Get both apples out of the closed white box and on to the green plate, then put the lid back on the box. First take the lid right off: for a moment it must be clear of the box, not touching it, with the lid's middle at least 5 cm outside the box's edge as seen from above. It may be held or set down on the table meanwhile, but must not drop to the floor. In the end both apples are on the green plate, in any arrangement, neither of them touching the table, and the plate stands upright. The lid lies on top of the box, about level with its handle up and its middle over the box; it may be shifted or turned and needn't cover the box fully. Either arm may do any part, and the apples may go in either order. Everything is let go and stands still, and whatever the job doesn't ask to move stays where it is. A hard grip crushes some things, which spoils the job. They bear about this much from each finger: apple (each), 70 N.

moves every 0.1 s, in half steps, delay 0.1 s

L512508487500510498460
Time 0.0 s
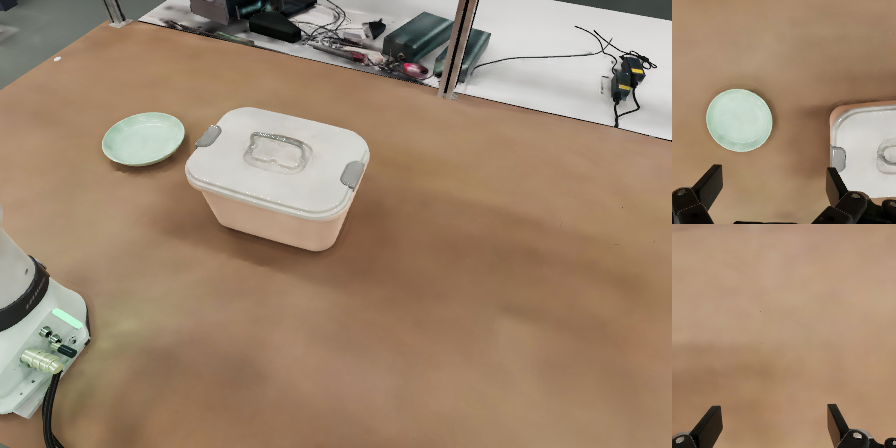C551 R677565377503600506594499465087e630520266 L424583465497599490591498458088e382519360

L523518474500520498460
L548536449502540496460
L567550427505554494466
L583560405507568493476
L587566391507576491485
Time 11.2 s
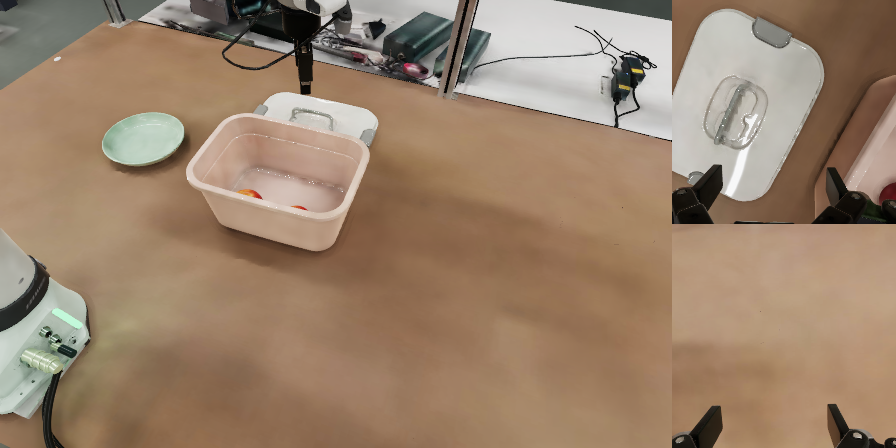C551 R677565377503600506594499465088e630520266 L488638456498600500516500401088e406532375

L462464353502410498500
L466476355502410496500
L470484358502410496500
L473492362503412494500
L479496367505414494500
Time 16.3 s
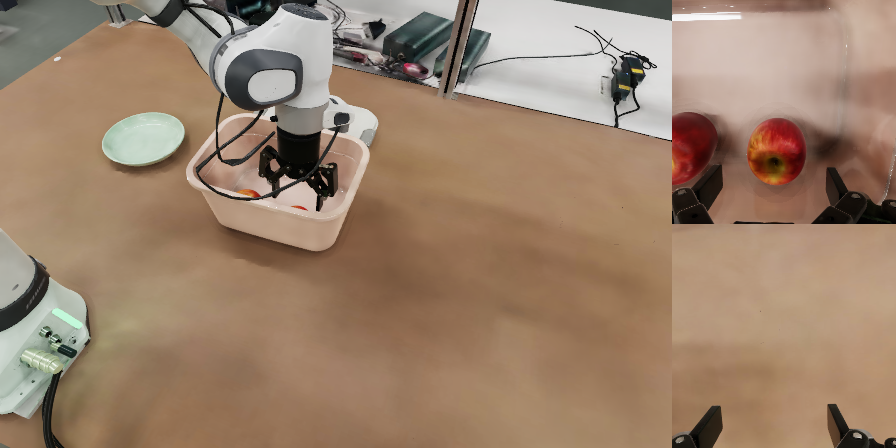C551 R677565377503600506594499465088e630520266 L486662392493599485594501465088e405525359

L492504501
L494502501
L496500500
hold
hold
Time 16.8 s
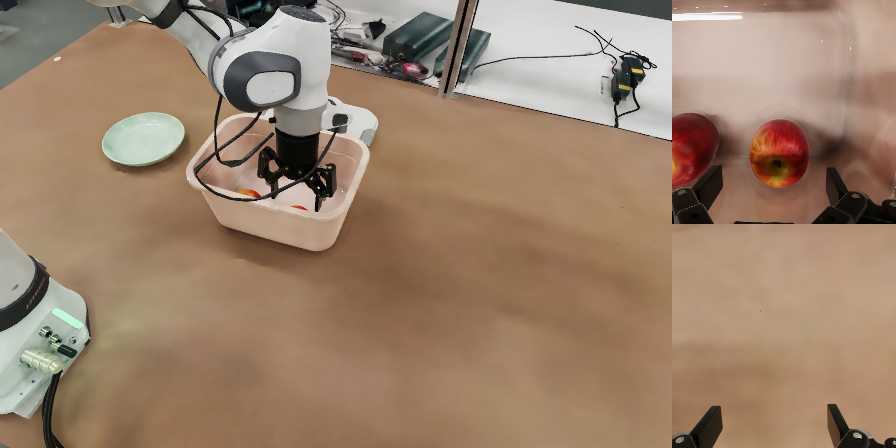C551 R677565377503600506594499465088e630520266 L486663392493599485594501465088e405525359

hold
L498518496
L497540492
L495564487
L495580487
L497578490
L499570494
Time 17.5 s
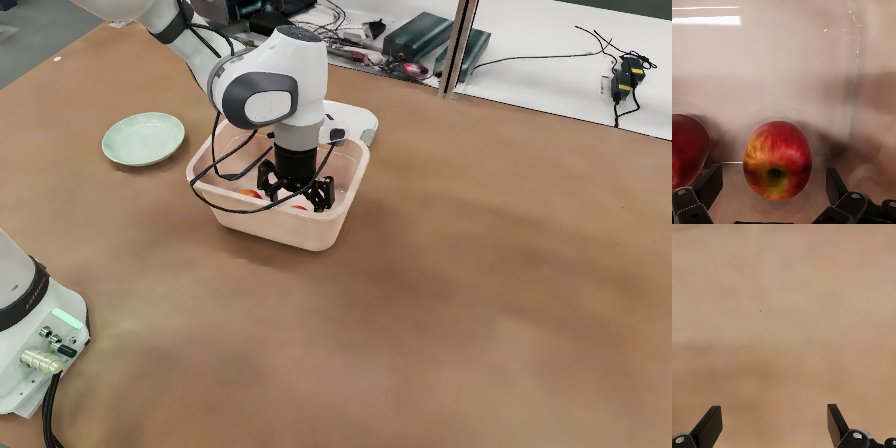C551 R677565377503600506594499465088e630520266 L485671390494599485594501465088e408526360

L500552496
L502538500
L502524502
L502516502
L502510504
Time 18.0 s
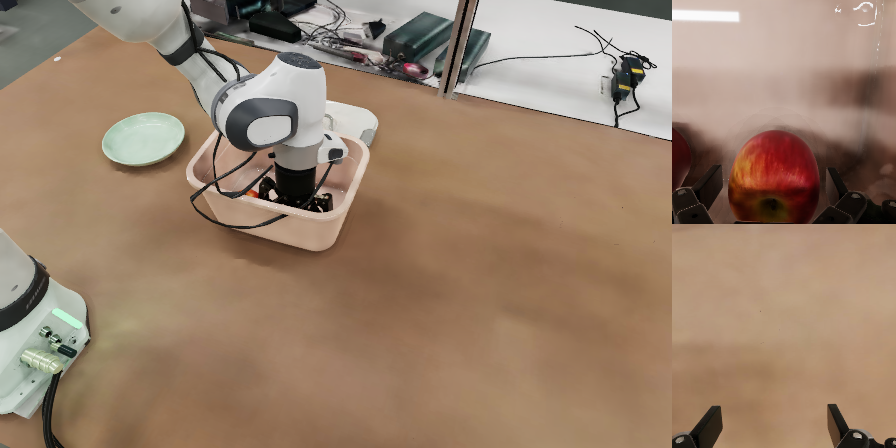C551 R677565377503600506594499465088e630520266 L484679389494599484594500465088e412530363

L502506504
L502504504
L502504504
L502506504502500502460
L502506502502500502460
L502504502500500502460
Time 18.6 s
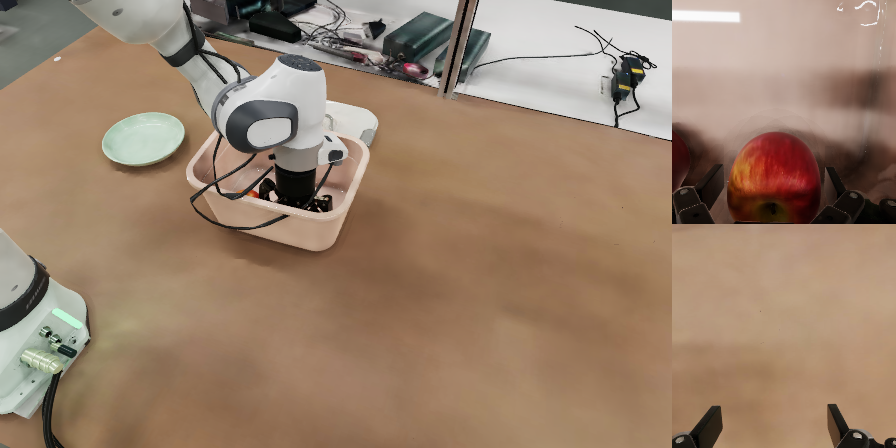C551 R677565377503600506594499465088e630520266 L484680389493599485594501466076e413530364

L504502502500500500460
L504502502500500500460
L504502502500500500460
L504480504500500500460
L505458507
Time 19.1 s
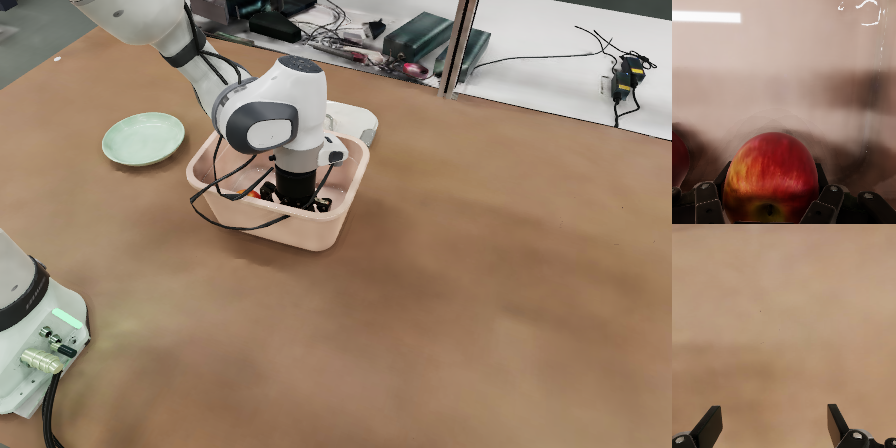C551 R677565377503600506594499465088e630520266 L484680389493599485594501466067e412530363

L505428511
L503400510
L499368512
L496348514
L492330515
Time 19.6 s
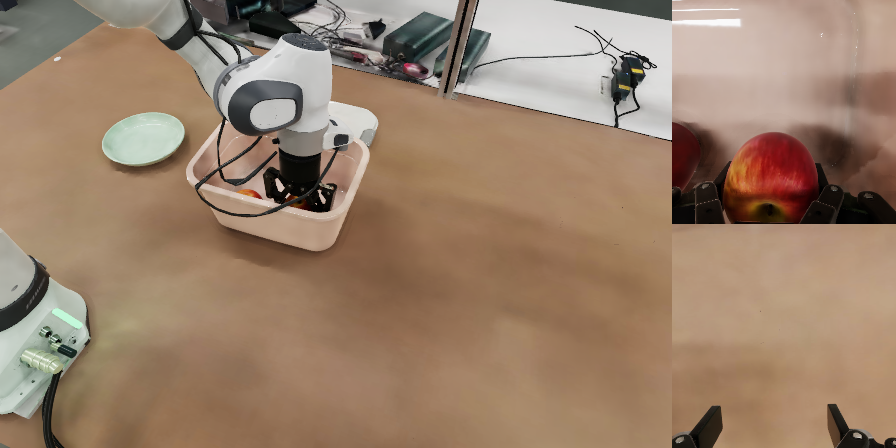C551 R677565377503600506594499465088e630520266 L487670392494599486594501465067e409527361

L490320515
L473332523496496502490
L458346529496494502490
L426382546494486499490
L401412559494482499490
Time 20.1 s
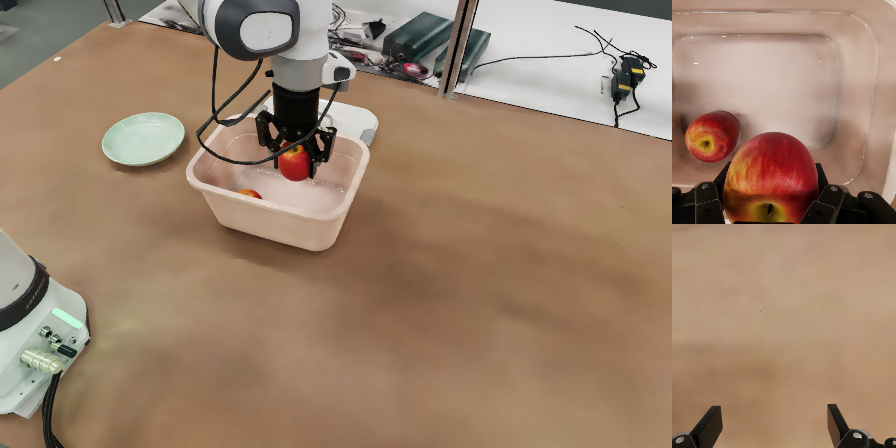C551 R677565377503600506594499465088e630520266 L485642399493599488595503468067e397520354

L373446572494478499490
L352470576492476497490
L342482577492474497490
L339486572494474497490
L343486571494474495490
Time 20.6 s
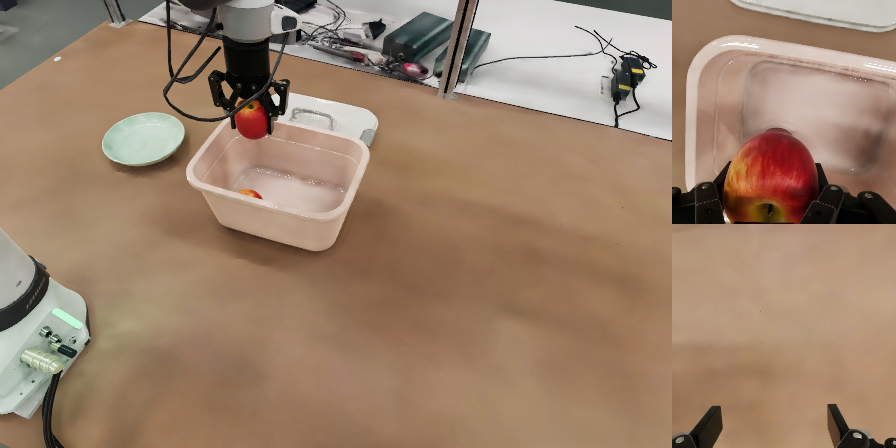C551 R677565377503600506594499465088e630520266 L462635418494599487599504486067e387518351

L347488571496476496490
L349498571496476496490
L351506574498476496490
L354524576498474496490
L360538579500474496490
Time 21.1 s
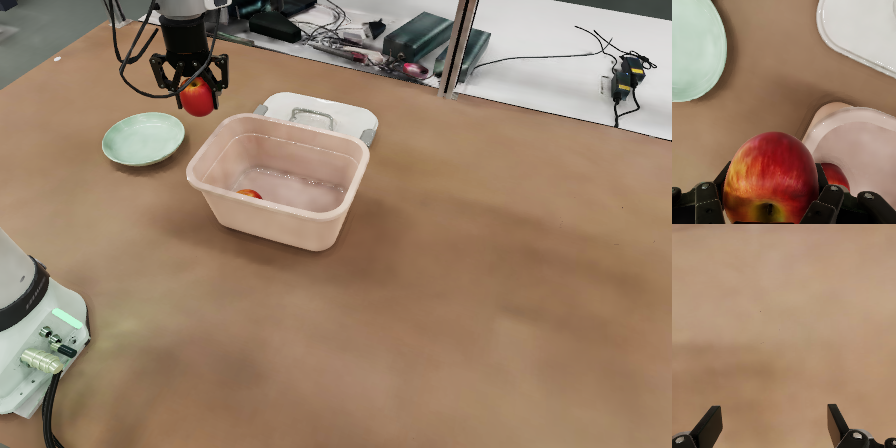C551 R677565377503600506594499465088e630520266 L433637436498599484600503507067e381517353

L368558582500476496490
L374574582498476498490
L380586583498476498490
L386590586498476496490
L397588587496478496490
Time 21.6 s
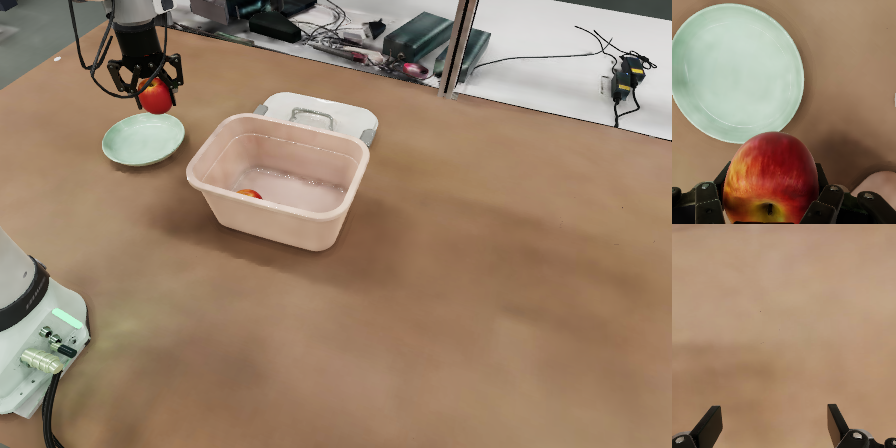C551 R677565377503600506594499465088e630520266 L405649452501599485596503527067e380520362

L406588586497480494490
L425582578497486494490
L442578570499492494490
L466560554499498492490
L481544542499500492490
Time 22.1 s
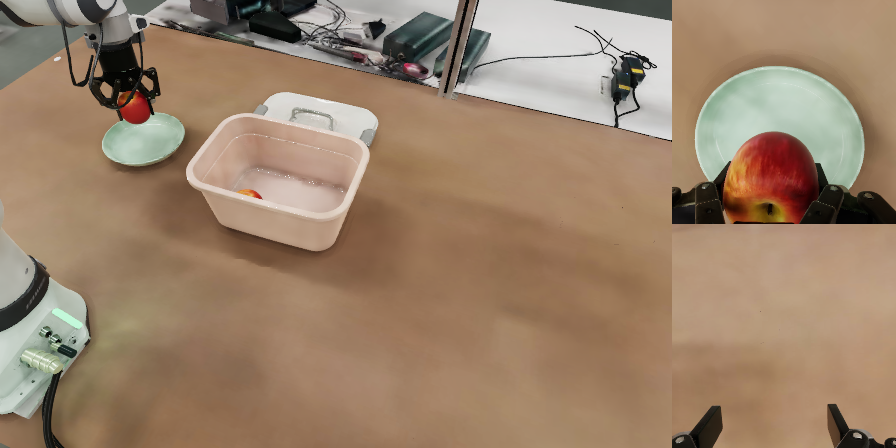C551 R677565377503600506594499465088e630520266 L386665464502599484592505538067e382527378

L497522528501502492490
L506506521501502492490
L511494513501502492490
L511490509501502490490
L511490505501502490490
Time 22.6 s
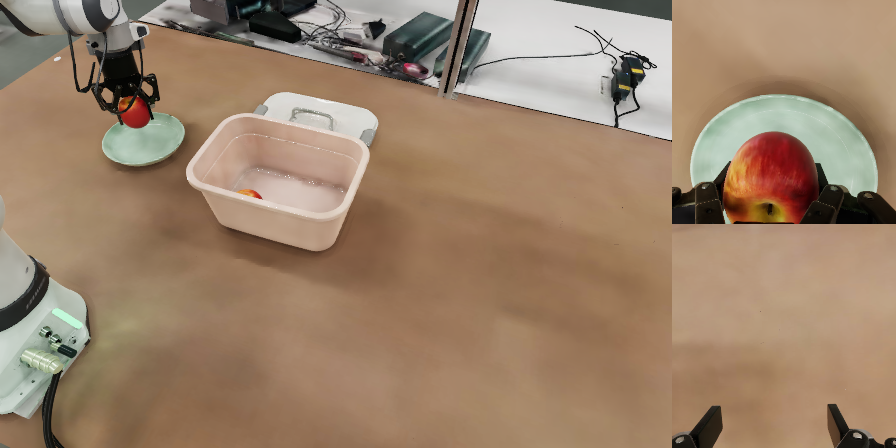C551 R677565377503600506594499465088e630520266 L383671468501599484592505539067e384531384

L512492503501502490490
L508492501501502494490
L506494499
L504494498
L504494496
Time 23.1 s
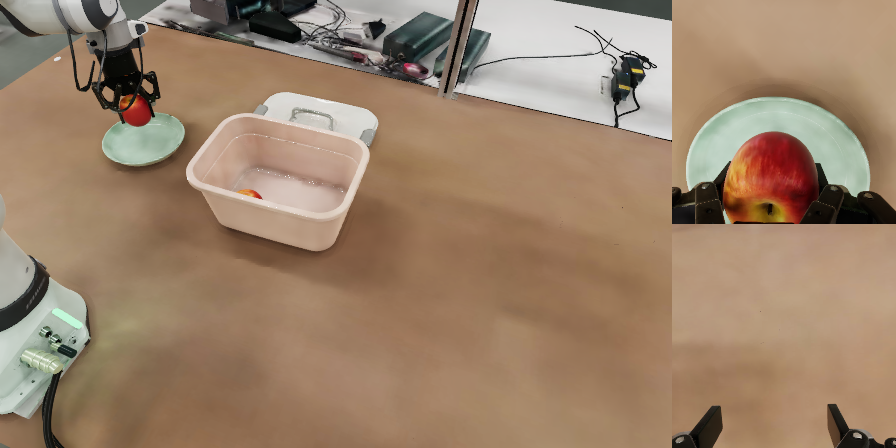C551 R677565377503600506594499465088e630520266 L384670469504599484592502538067e383531384

L502494496
L502494496
L500496496
L501496494
L499498494
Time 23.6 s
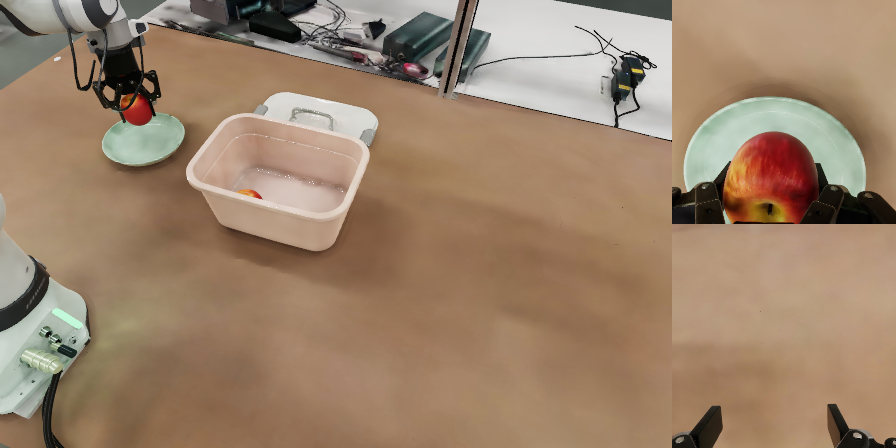C551 R677565377503600506594499465088e630520266 L384670469505599485592501538067e383530384

L499500494
L499500494
L501500494
L500500496
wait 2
L500516496
L503534494
L502544496
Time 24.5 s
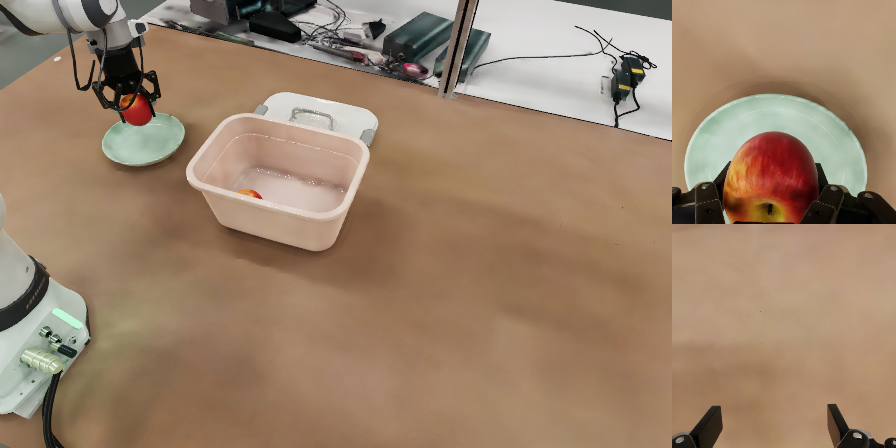C551 R677565377503600506594499465088e630520266 L384670468505599484592502538067e383530384

L502552502500500500490
L501552510
L498548514
L498540518
L498532520506502501490
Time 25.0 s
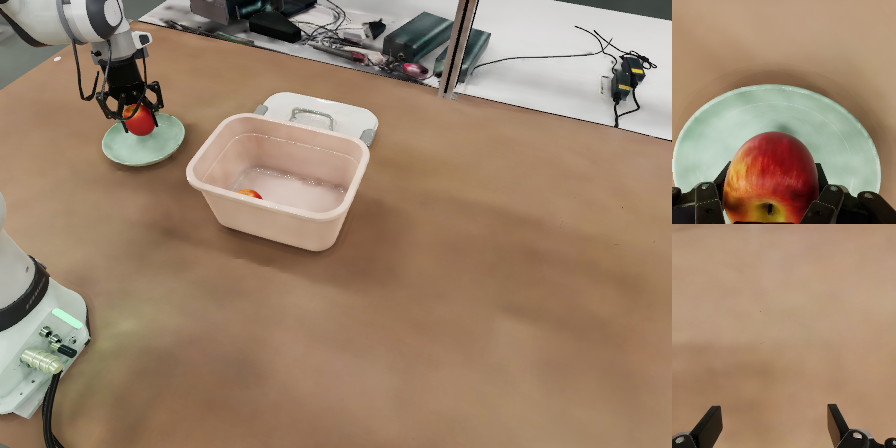C551 R677565377503600506594499465088e630520266 L385675466505598481592503538067e384532386

L498524520506502501490
L498520520506502499490
L498518520
L498516518
L498518518506500501517
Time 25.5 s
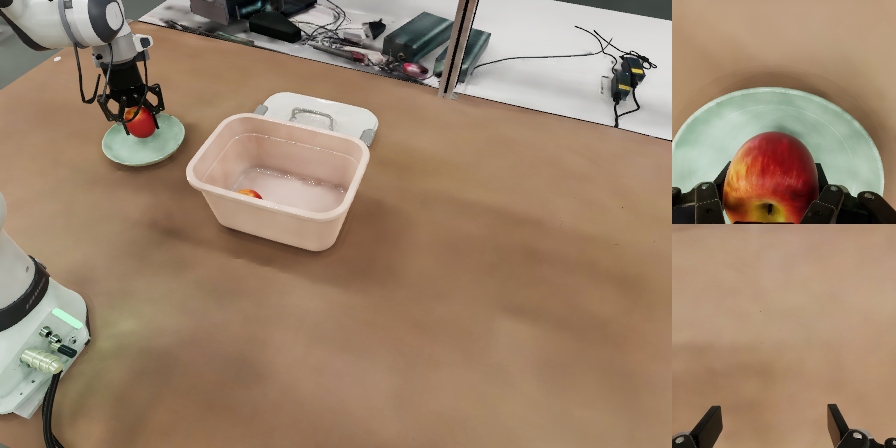C551 R677565377503600506594499465088e630520266 L385677466505598482593502538067e384533387

L498518514504500500517
L499514510502500500517
L499508506500500500512
L499482508
L499458512
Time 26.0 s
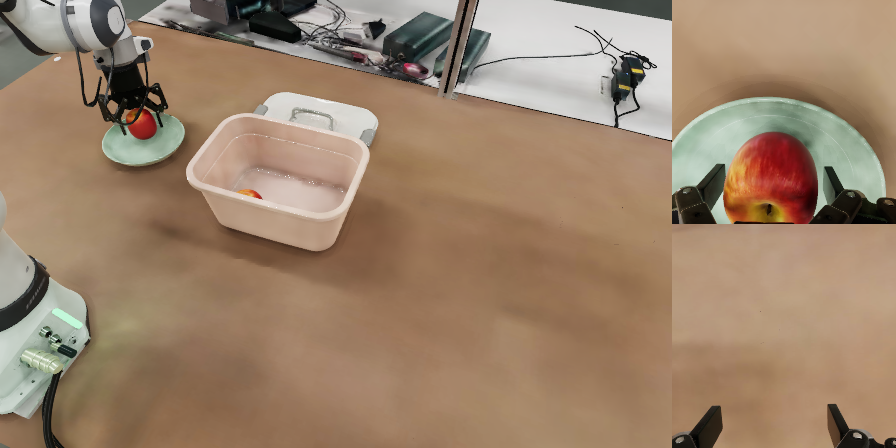C551 R677565377503600506594499465088e630520266 L385679467505599484593501538084e384533388

L499418512
L499384506498502502500
L512370483498506504500
L526372465497510506500
L559394428499518508500
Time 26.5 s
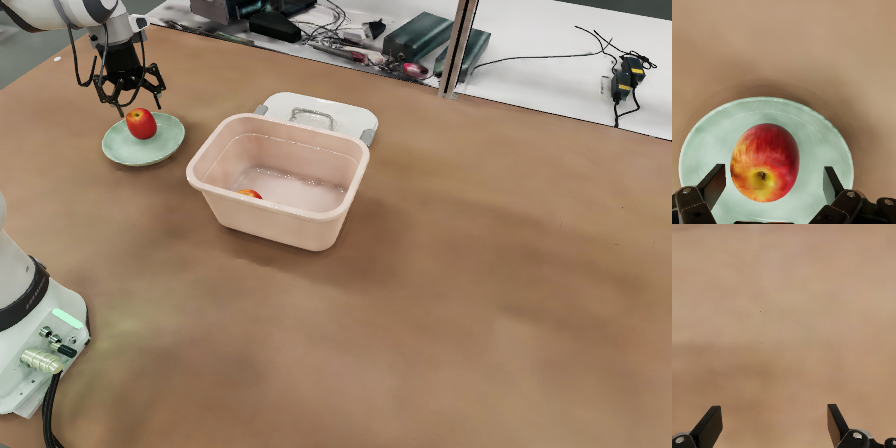C551 R677565377503600506594499465088e630520266 L387665471507599486594499535084e383529382

L582416397499524510500
L604434369499528512500
L611440356501530512500
L612440352501532512500
L605440353501532512500
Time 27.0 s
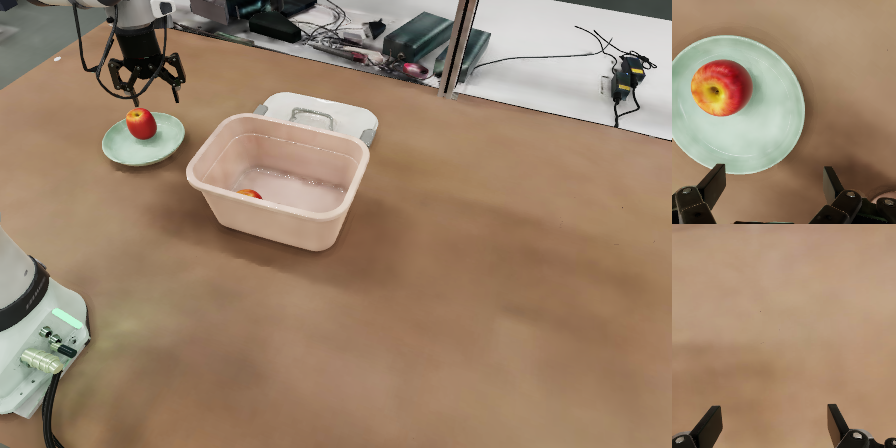C551 R677565377503600506594499465088e630520266 L407652456501599486598501517084e382521366

L601444357501534512500
L598448360503534512500
L600458362502534514500
L600466364502532514500
L600478366502532514500
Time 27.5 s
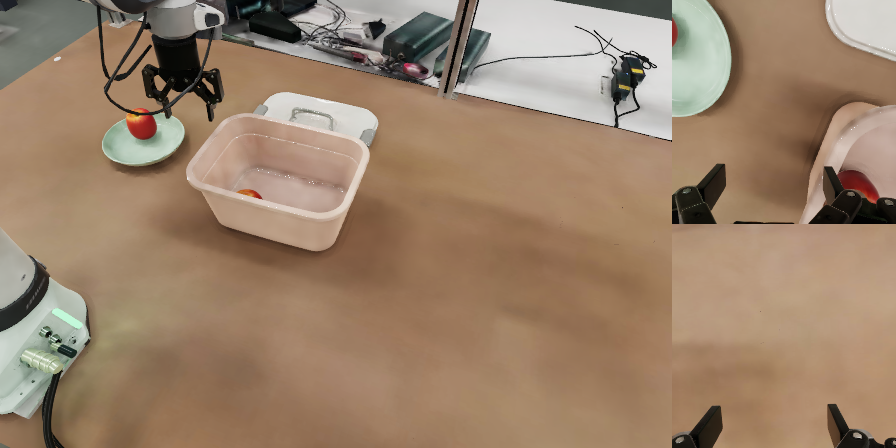C551 R677565377503600506594499465088e630520266 L435643429494599487599505490084e381517350

L599486370502534516500
L592502382502532516500
L585518393502528514500
L563548421500522514500
L545576443501516512500
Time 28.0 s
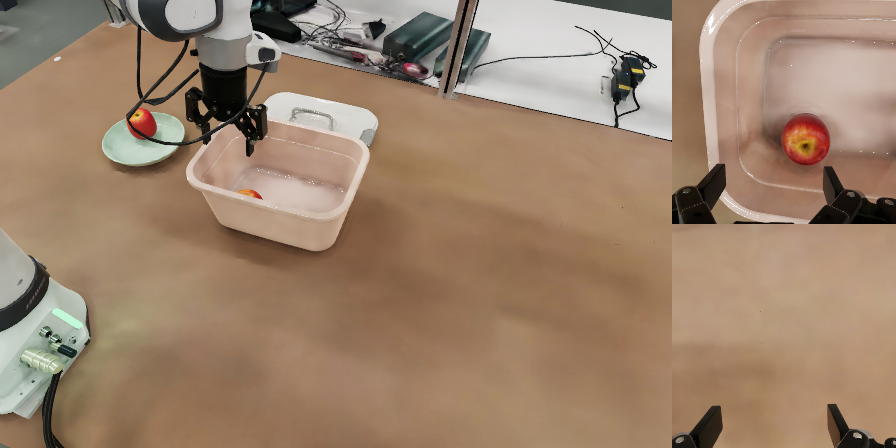C551 R677565377503600506594499465088e630520266 L455643407488599489595509470084e384517346

L525598475501508510500
L513612493503504508500
L504596504503500506500
L499576506503498506500
L499544506506498505500
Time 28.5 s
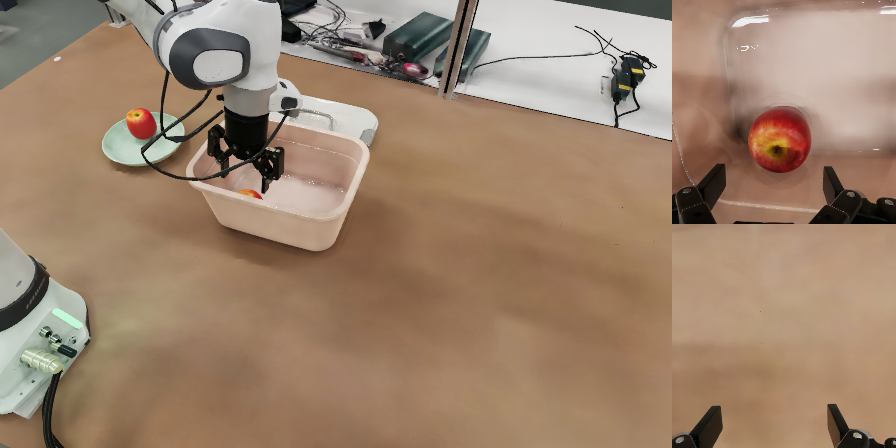C551 R677565377503600506594499465088e630520266 L460659400484598488592511464084e393519353

L497520508506498505500
L497504510508498503500
L497498510508498503500
L497498510508498503500
L495498507506498503500
